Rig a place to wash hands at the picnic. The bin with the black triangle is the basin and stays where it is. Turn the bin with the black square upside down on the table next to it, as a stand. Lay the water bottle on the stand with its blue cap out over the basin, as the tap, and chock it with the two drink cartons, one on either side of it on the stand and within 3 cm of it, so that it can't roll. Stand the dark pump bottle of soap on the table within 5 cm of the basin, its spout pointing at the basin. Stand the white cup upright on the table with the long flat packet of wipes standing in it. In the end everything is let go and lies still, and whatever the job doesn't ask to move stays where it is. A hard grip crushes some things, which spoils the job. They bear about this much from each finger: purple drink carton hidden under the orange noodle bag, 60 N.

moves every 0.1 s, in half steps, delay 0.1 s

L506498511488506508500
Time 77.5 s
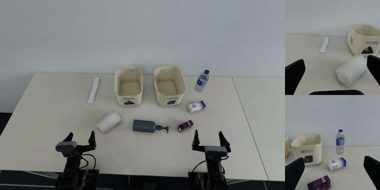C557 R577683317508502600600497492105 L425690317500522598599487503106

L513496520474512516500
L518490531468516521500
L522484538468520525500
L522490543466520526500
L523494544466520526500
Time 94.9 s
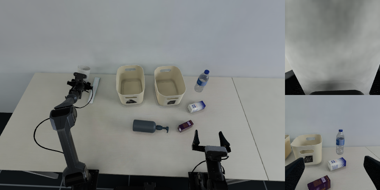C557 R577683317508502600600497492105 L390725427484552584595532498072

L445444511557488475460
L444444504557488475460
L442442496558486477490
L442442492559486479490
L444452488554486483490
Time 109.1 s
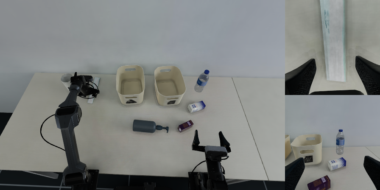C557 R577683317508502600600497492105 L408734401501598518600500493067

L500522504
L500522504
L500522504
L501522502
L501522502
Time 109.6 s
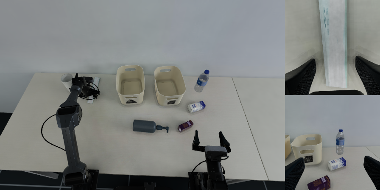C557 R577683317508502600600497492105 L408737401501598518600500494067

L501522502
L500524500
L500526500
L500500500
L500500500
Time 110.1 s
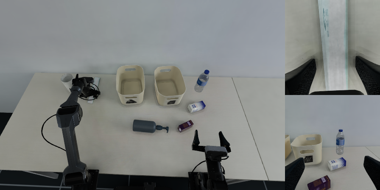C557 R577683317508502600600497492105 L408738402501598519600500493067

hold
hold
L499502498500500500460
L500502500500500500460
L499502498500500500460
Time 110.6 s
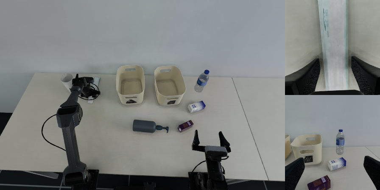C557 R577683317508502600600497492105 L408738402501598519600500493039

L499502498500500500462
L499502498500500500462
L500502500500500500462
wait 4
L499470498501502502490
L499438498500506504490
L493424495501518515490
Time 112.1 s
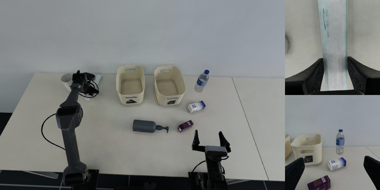C557 R577683317508502600600497492105 L407727401490598519595515473039

L475438504501538538490
L475438504500538538490
L473436505500536538490
L471436506500536538490
L471432508501534540490
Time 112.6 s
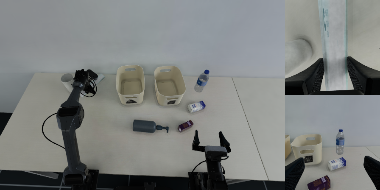C557 R577683317508502600600497492105 L403718403473593524578535448039

L469430509501534540490
L467424515501532542490
L464420518504532543490
L461410525507530544490
L459400530510528545490
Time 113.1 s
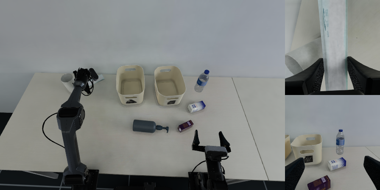C557 R577683317508502600600497492105 L397707405455584531549552430039

L454392533510526546490
L453384536511524548490
L450376537512522550490
L449372536512522550490
L451372532510522549490
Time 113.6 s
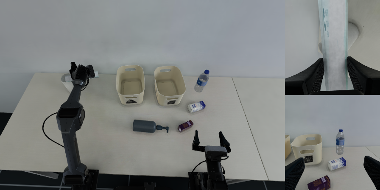C557 R577683317508502600600497492105 L388691412439567543517564425039

L451376527508520550490
L453380522503518550490
L456384518499518550490
L457394513494516550490
L460406509490516550490
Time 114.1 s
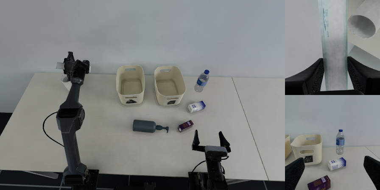C557 R577683317508502600600497492105 L381671417429546553485563424039

L465418507487514549490
L470422507485514549490
L473426505482512548490
L477428503482512548490
L478432500479510547490
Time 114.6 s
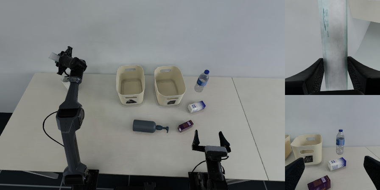C557 R577683317508502600600497492105 L377660419424531557459544420039

L478434500476508546490
L478438498476506546490
L479446495474506545490
L481470494471504540490
L485488497469504536490
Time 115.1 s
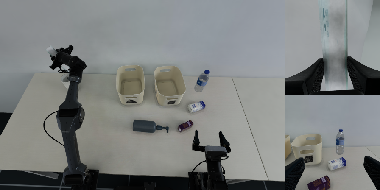C557 R577683317508502600600497492105 L375653420421522558445518418039

L487524497479502524490
L488554499488500515490
L490566498499498507490
L491558496505498504490
L490552494509498504490
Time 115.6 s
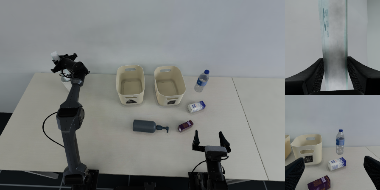C557 R577683317508502600600497492105 L374668420420521556442498418039

L490550494509498504490
L490526494509498504490
L489526497508498503490
L490530498506498503490
L491538500506498503490
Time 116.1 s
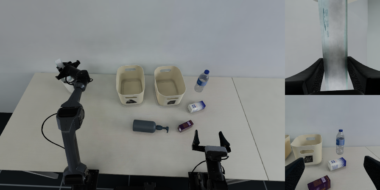C557 R577683317508502600600497492105 L374679419420520557442500418039

L491536500
L491518500
L491510500
L491506500
L490506498
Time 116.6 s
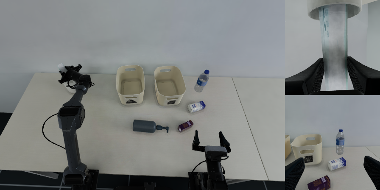C557 R577683317508502600600497492105 L374686419420519557442500418039

L490508498
L490506498
L491506500
L491506500
L490502498
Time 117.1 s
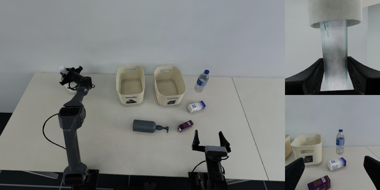C557 R577683317508502600600497492105 L374691419420519557442500419039

L492494497
L490488498
L490486498
L490486498
L490486498
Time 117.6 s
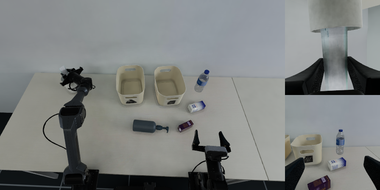C557 R577683317508502600600497492105 L374692419420519557442500419039

L492488497
L494490497
L496492497
L496494497
L496496497
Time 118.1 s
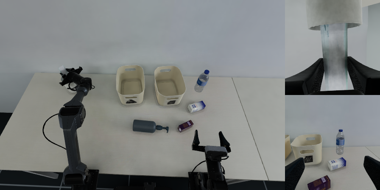C557 R577683317508502600600497492105 L373691419420518557442500418039

L499496498
L500496500
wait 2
L501498502500500500528
L500498500500500500528
L500498500500500500524
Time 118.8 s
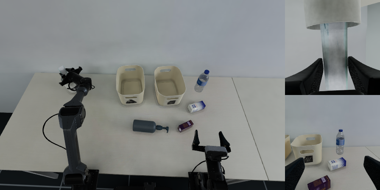C557 R577683317508502600600497492105 L373691419419517556443500418052

L500500500500500500505
hold
hold
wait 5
L519492485
L537486472
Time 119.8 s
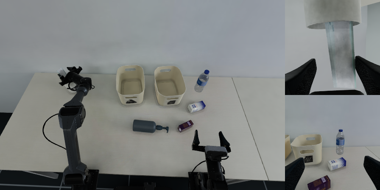C557 R577683317508502600600498492105 L373690419419517556443500418066

L555478458
L574472455
L564476462
L568486465503500489511
L571498463504498482511
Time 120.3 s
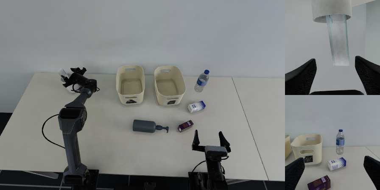C557 R577683317508502600600498492105 L383685412419516556443500418068

L581504460504498478505
L563506470503498480500
L563512470502498478514
L568516467502498474514
L579518461502496470508
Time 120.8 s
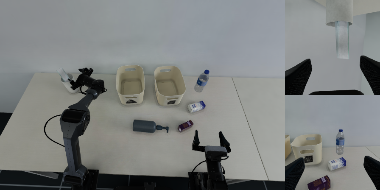C557 R577683317508502600600498492105 L397684406421524556444509418085

L566516470503498476500
L568518470502498474505
L570520466501498472505
L581522460501498468500
L567520468501498475500
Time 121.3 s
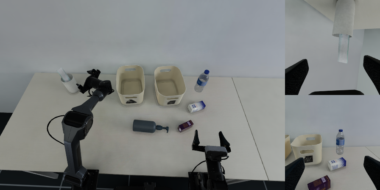C557 R577683317508502600600498492105 L411686401425536556448520417094

L567520468501498475500
L569522464500498473500
L581522460500500469500
L566518466500500473500
L566518466500500473500
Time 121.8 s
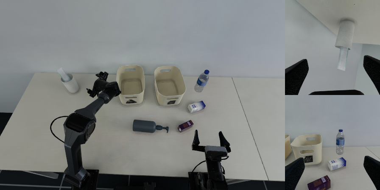C557 R577683317508502600600498492105 L425689395432548556452529417094

L568520462499498471500
L582522458500498469500
L566518466498500474500
L568518465498500474500
L570518461499500471500
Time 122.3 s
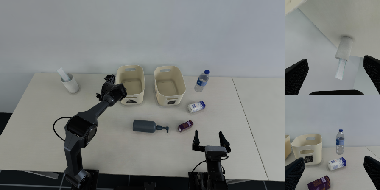C557 R577683317508502600600498492105 L439691389441559556458537417094

L582518458499498467500
L568516462498500474500
L568518462496500475500
L571518459495498473500
L580520454494498467500
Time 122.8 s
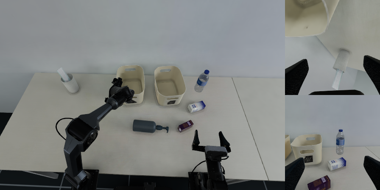C557 R577683317508502600600498492105 L452693382452568555465542417094

L566516462495498473500
L567514461495498473500
L573516458492500472500
L581518451491500469500
L566514462492498472500
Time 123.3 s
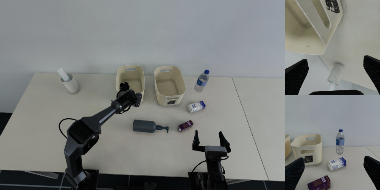C557 R577683317508502600600498492105 L467697373464579550473543414094

L567516459491498473500
L571518454490498472500
L581520447486500469500
L566516457489500474500
L565518455487500475500
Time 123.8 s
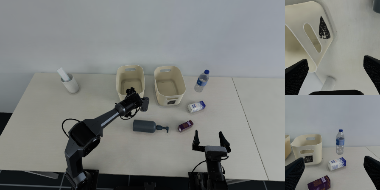C557 R577683317508502600600498492105 L478701364475587543480538410094

L569520451484500474500
L577522444484500472500
L567518456485500476500
L566522454485498476500
L569528451483498475500
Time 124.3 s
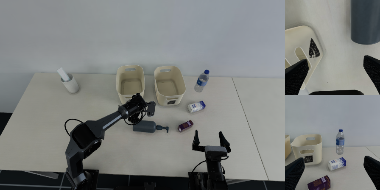C557 R577683317508502600600498492105 L488704356485593534484532407094

L574536446481500476500
L566534453483500480500
L554536461483500484500
L544538468486498487500
L541536474487498489500
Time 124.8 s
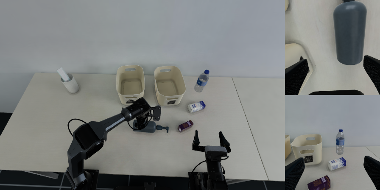C557 R577683317508502600600498492105 L497709347495597524487523403094

L538532478490498489500
L533530481491498491500
L530524484494498492500
L528522485494498492500
L527520486495498491500
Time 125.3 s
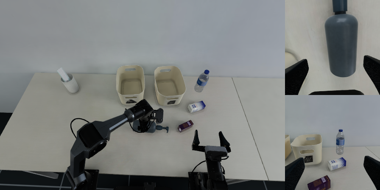C557 R577683317508502600600498492105 L501714344497598518488517402094

L527520486495498491500
L527520486495498491500
L520518487495498494500
L515516490495498496500
L512514494
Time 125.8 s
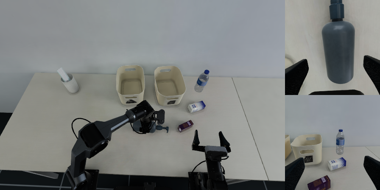C557 R577683317508502600600498492105 L504716342500599516489515402094

L512512494
L512510494
L512510494
L512508496
L506506499
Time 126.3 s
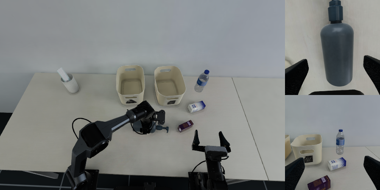C557 R577683317508502600600498492105 L505716342501599515489515402094

L502504499
hold
hold
hold
hold
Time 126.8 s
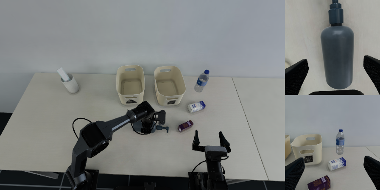C557 R577683317508502600600498492105 L505717341502599515490515402094

L501528497
L504550498
L504552498
L503550501
L503540505
L504536507
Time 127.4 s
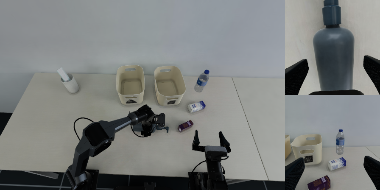C557 R577683317508502600600498492105 L506726341502599514490514401094

L501528506
L498524505
L498520505
L497520506
L497518506
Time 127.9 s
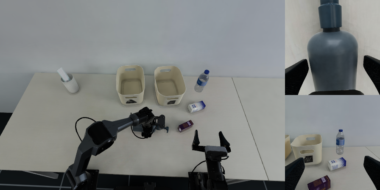C557 R577683317508502600600498492105 L506731341502599514491514401094

L497518506
L496518509
L495512507
L495506507
L495502507503502501460
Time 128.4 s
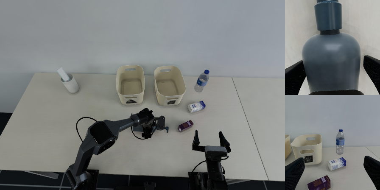C557 R577683317508502600600498492105 L507734341502599514490514401094

L495502507503502501460
L495502507501502502460
L493502504501500502460
L495502503501500502460
L496502502501502502460
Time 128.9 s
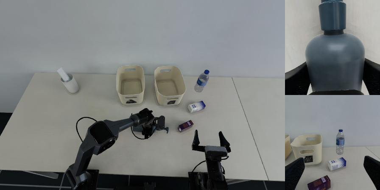C557 R577683317508502600600498492105 L507734341503599514490514402071

L496500502
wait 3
L498470501
L496438502502498499490
L474408511507490496490
L457378522512482492490
L446378535517474485490
L440394540519470484490
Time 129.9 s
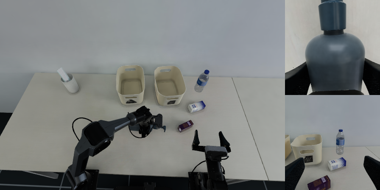C557 R577683317508502600600498492105 L499723343500599516496516401071

L435414536517470485490
L435428536519470484490
L436432538521468480490
L445436537523472479490
L444438540524472476490
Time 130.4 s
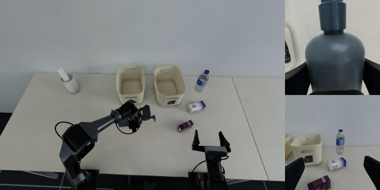C557 R577683317508502600600498492105 L484716347500597523515523404071

L442440541526470476490
L450442537525474478490
L446444539527472477490
L442444541528472476490
L457448538527476477490
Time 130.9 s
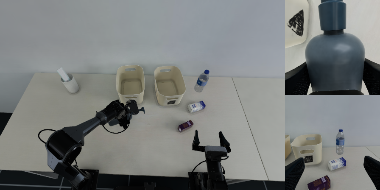C557 R577683317508502600600498492105 L468711351503594534537531412071

L452448543530474475490
L445448546534472474490
L462450540529478478490
L459448546533476476490
L452446552536474474490
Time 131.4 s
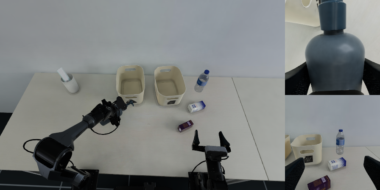C557 R577683317508502600600498492105 L456710355504590544553535423071

L448442561543472469490
L445438567544470468490
L452434577546472467490
L458430585548474466490
L466428596551478464490
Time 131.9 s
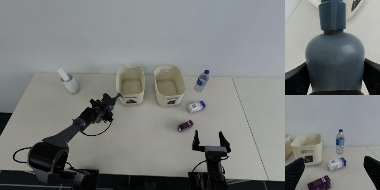C557 R577683317508502600600498492105 L443708363505580560572539443071

L472430602551482464490
L486440582540488473490
L490438584538490474490
L488434594542490472490
L492428594543492473490
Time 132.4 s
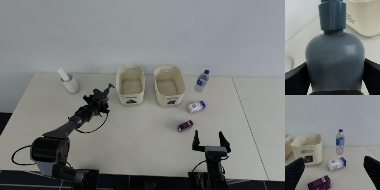C557 R577683317508502600600498492105 L436707377508566574585534460071

L492420603544492473490
L493416609546494472490
L494418607546494472490
L495418608546496472490
L497418612546498472490
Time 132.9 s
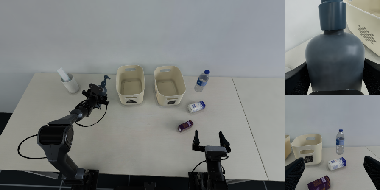C557 R577683317508502600600498492105 L433706391512554583591528469071

L497416612546500472490
L500416613548502471490
L504416613550502470490
L505416610548504471490
L511418609548506471490
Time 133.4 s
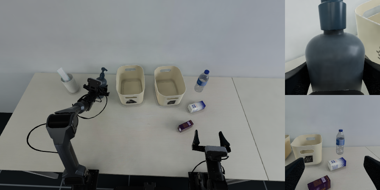C557 R577683317508502600600498492105 L432708411519537591595517474071

L515420607548508471490
L518420604548510471490
L524428598546512472490
L528434594544512473490
L529434586543512473490
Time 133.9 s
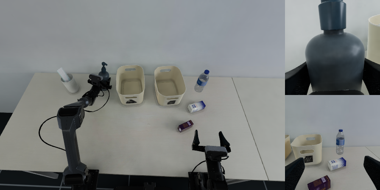C557 R577683317508502600600498492105 L434713428526522594596507472071

L530440570540510477490
L528440553536510482490
L527442540531508486490
L528450533525506487490
L525458523522504491490
